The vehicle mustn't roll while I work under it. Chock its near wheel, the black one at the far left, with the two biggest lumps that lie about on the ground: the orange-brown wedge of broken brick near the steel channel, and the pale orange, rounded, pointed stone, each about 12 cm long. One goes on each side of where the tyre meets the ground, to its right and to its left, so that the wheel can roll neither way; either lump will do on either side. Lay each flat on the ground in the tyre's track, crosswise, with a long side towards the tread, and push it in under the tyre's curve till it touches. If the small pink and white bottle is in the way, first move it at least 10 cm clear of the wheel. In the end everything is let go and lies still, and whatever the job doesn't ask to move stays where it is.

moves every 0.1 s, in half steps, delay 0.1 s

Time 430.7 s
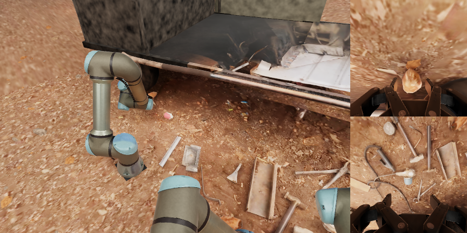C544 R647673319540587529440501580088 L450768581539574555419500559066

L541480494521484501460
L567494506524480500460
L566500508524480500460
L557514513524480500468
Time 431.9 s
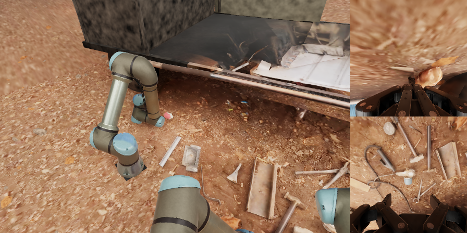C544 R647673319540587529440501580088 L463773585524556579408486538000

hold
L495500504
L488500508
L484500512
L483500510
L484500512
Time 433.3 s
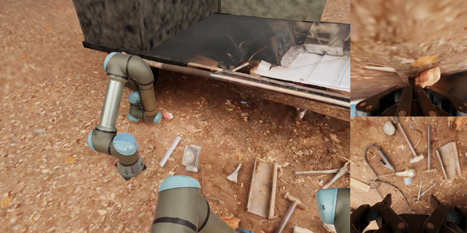C544 R647673319540587529440501580088 L455773591524556579409486538000

L490502507
L494502505
L495502503
L496502502
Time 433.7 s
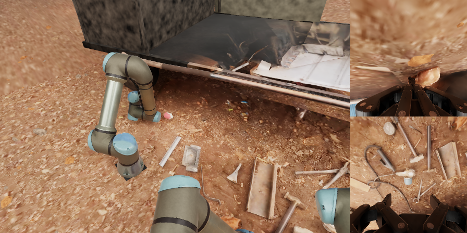C544 R647673319540587529440501580088 L454773592524556579409486538000

L496502502
L495502503
L495502503
L495504503
L495502503
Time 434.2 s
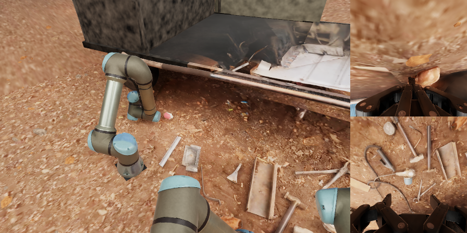C544 R647673319540587529440501580088 L453772593524556579409486538000

L495504503
L500500500
hold
hold
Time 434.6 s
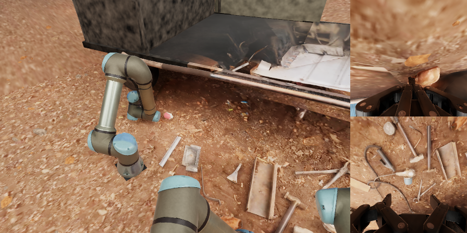C544 R647673319540587529440501580088 L453773593525556579409486538000

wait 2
L499498503
L499500503
L498498505
L497498504
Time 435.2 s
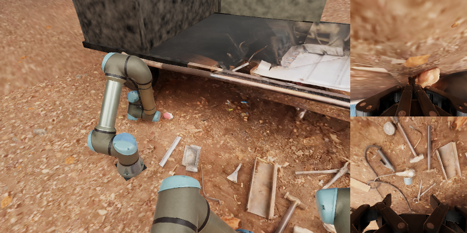C544 R647673319540587529440501580088 L453773593524556579409486538000

L497500504
L496500502
L495500503
L495500503
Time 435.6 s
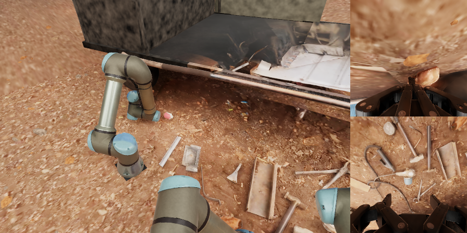C544 R647673319540587529440501580088 L453772593524556579409486538000

L495500503
L496502502
L496502502
L495502504
L495502504
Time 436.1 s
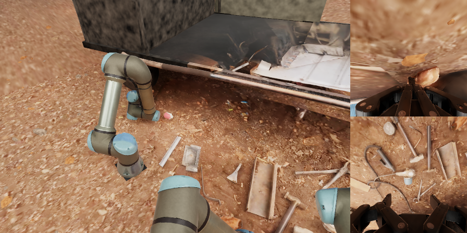C544 R647673319540587529440501580088 L452772594524556579409486538000

L495502503
L496502502
L495502503
L495502503
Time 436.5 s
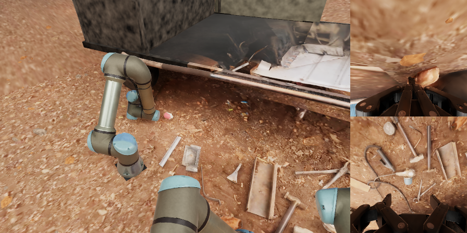C544 R647673319540587529440501580088 L452772594525556579409486538000

L500500500
hold
hold
hold
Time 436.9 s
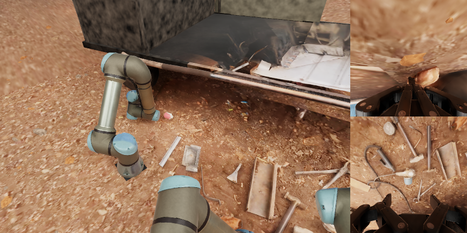C544 R647673319540587529440501580088 L452772594524556579409486538000

hold
L508496489
L517490481
L544470452493506499500
L560456431484510499500
